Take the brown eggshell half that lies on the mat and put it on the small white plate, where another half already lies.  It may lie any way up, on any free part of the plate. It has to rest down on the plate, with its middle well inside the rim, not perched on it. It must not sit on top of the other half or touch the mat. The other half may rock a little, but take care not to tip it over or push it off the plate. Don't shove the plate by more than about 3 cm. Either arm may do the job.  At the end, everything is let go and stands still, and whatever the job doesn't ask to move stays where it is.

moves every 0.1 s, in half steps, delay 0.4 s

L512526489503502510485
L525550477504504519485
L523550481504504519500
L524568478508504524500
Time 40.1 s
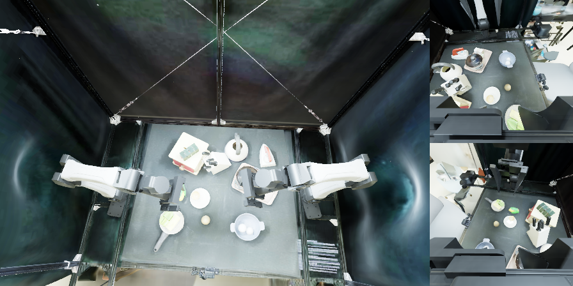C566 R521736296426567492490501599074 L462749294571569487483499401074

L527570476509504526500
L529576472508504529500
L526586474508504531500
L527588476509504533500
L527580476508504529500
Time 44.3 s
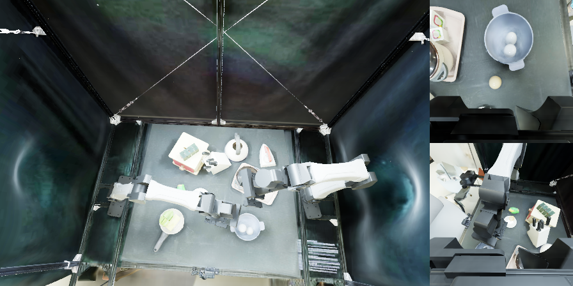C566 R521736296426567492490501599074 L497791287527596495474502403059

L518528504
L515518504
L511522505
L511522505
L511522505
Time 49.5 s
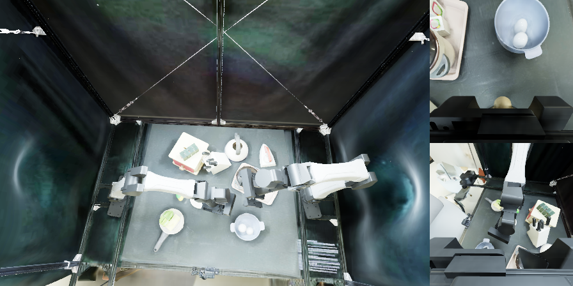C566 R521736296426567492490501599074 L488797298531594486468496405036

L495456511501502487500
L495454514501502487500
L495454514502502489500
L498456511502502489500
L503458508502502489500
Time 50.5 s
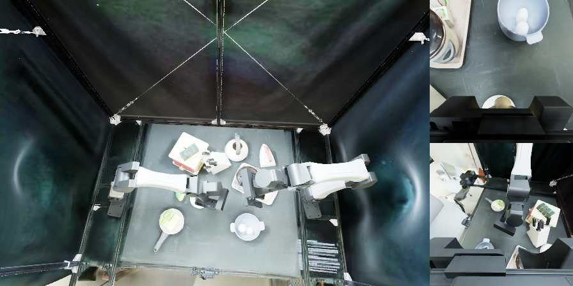C566 R521736296426567492490501599074 L483796301531594485467496406036

L505478504501500494500
L502494503
hold
hold
hold
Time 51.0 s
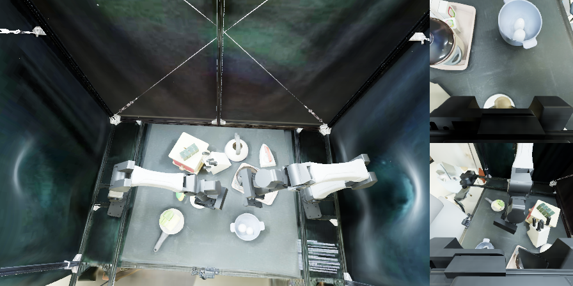C566 R521736296426567492490501599074 L484791302536592485467498406036

L501506502500500497500
L501512502501500494500
L497518502500500493500
L490518503500500493500
L488518504
L490518503
L488524504501500502500
L488526504501500504500
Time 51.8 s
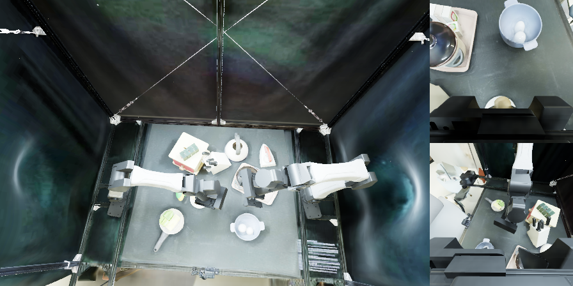C566 R521736296426567492490501599074 L484794302539591485466499406036

L488526504
L491528504500500507500
L486532505501500509500
L488530504500500507500
L487534502500500510500
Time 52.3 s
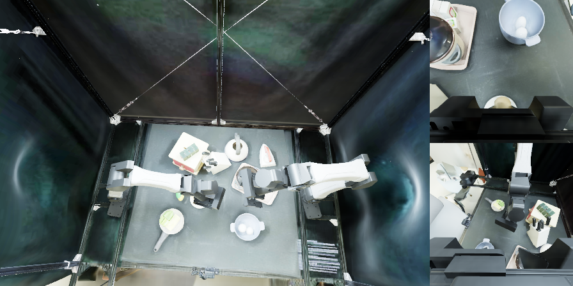C566 R521736296426567492490501599074 L483796303540590485466500406036

L485538503500500510500
L485538503500500510500
L484540502501500512500
L486540501500500510500
L487538499500500510500
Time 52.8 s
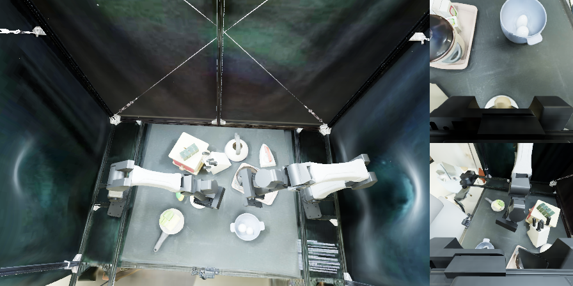C566 R521736296426567492490501599074 L483797303540591485466500406036

L487536499500500510500
L487536499500500510500
L487534499500500510500
L489530498499500508500
L493516497
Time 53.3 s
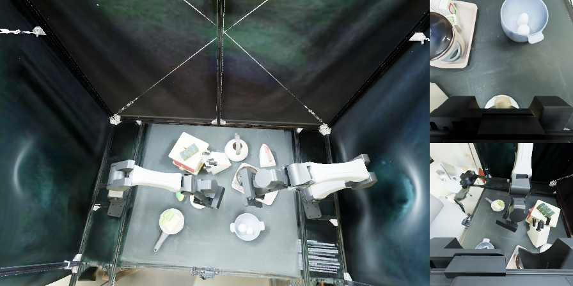C566 R521736296426567492490501599074 L483797304539591486466500406036

L499504498
hold
hold
L502500499500500500519
L500500500500500500519
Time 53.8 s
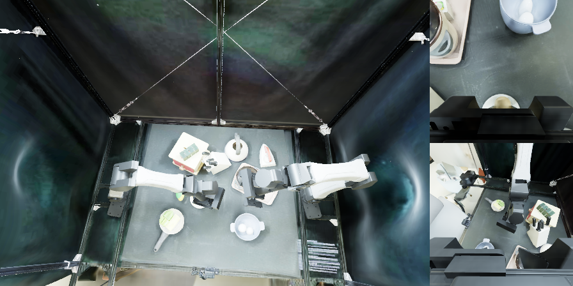C566 R521736296426567492490501599074 L481802304535592486467498406036

L500500500500500500510
hold
hold
hold
hold
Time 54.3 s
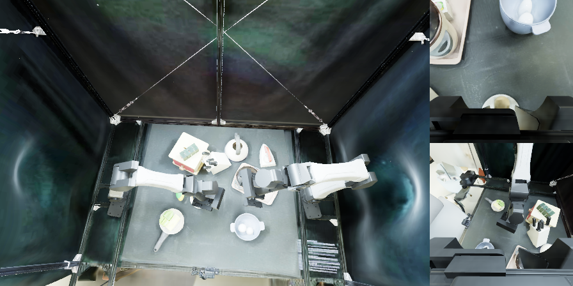C566 R521736296426567492490501599074 L481802303535592485466498406056

L500476500
L500450500
L504410499500500497518
L522370499499500488518
L520344500500500480508
L510332500499500474500
L480348502499500471500
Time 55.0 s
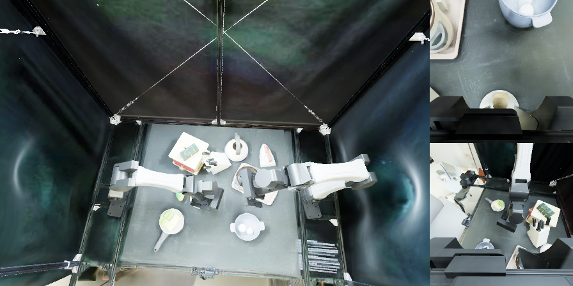C566 R521736296426567492490501599074 L477800304528595486467496406065

L454372504499500471500
L458416503500500480500
L468456501500500493500
L486486501
L487494499
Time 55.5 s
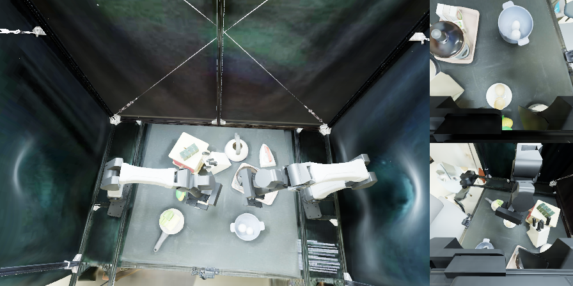C566 R521736296426567492490501599074 L474774304539591485467499406074

L490492500
L490492500
L493492500
L494490499
L496490501
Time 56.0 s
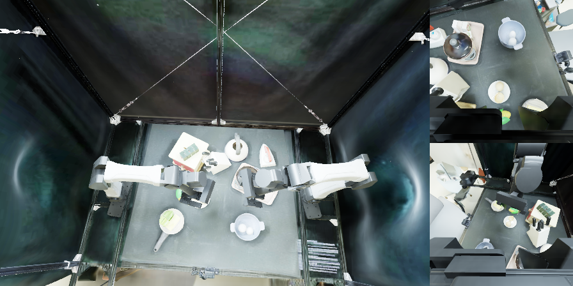C566 R521736296426567492490501599074 L473771304541590485467499406074

L497490500
L500492500
L500496500
hold
hold
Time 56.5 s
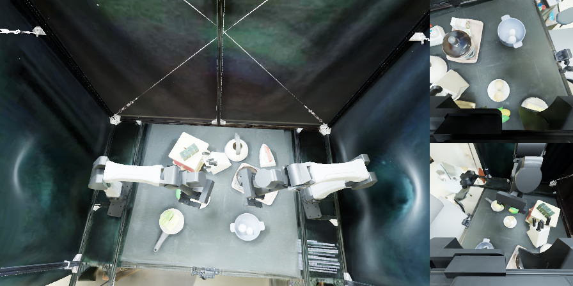C566 R521736296426567492490501599074 L472771304540590485467499406074

hold
hold
hold
hold
hold
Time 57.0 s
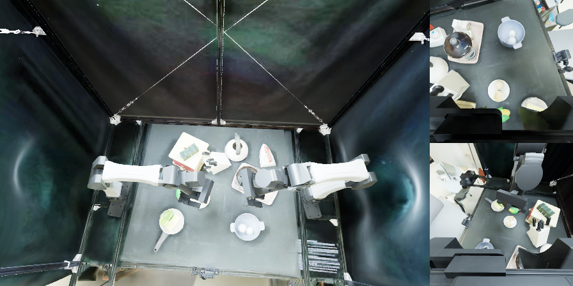C566 R521736296426567492490501599074 L472770304541590485467499406074

hold
hold
hold
hold
hold
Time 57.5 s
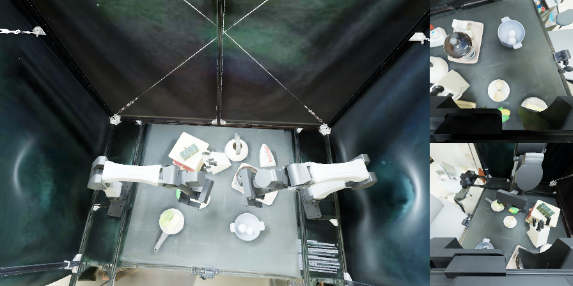C566 R521736296426567492490501599074 L472770304541590485467499406074

done
